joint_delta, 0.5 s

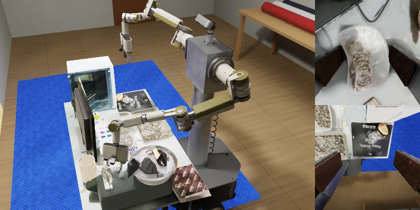R joints 26 38 -104 -70 -107 -125, 426 -381 409, -1 -3 -100, 0 -100 3, 84. L joints 17 97 -14 119 -71 94, 699 268 17, 20 32 -93, 84 -54 0, 72. Camera 866 1474 1308, -28 -78 -56, -94 34 0

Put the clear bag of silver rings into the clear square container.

L466443385499447461496
